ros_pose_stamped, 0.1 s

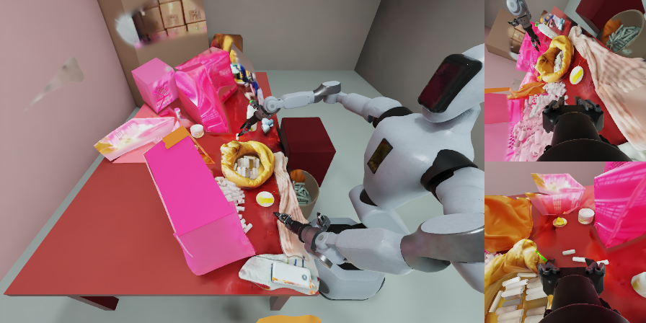R 667 -525 163, 65 -10 -75, -18 -98 -3, 88. L 489 89 141, 46 -71 -53, -59 20 -78, 29. Camera 650 560 948, 0 -72 -70, -100 0 0
right_pose: {position: {x: 0.6673, y: -0.5255, z: 0.1634}, orientation: {x: 0.932, y: -0.090, z: 0.349, w: 0.019}}
right_gripper: {position: 0.0885}
left_pose: {position: {x: 0.4893, y: 0.0895, z: 0.1405}, orientation: {x: -0.408, y: 0.772, z: -0.485, w: 0.043}}
left_gripper: {position: 0.0289}

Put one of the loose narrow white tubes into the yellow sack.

right_pose: {position: {x: 0.6777, y: -0.5487, z: 0.1383}, orientation: {x: 0.933, y: -0.113, z: 0.340, w: 0.032}}
right_gripper: {position: 0.0898}
left_pose: {position: {x: 0.4893, y: 0.0898, z: 0.1403}, orientation: {x: -0.408, y: 0.773, z: -0.484, w: 0.042}}
left_gripper: {position: 0.0303}
